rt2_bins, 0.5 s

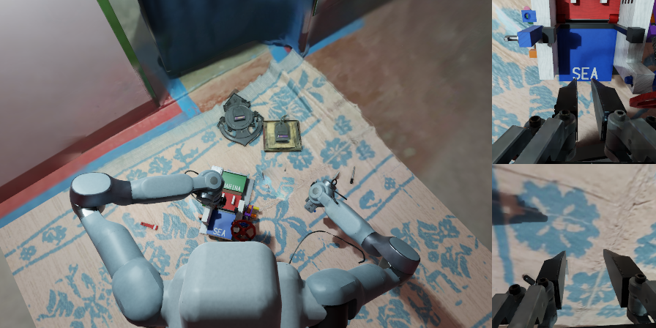R 464 -371 103, 36 -21 -91, 63 78 7, 36. L 340 103 252, -3 1 -100, -23 -97 0, 13. Camera 48 -24 1555, 35 0 -94, 0 -100 0

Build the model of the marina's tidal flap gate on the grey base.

0 152 99 116 118 125 125 165 128 128 128 128 128 128 222
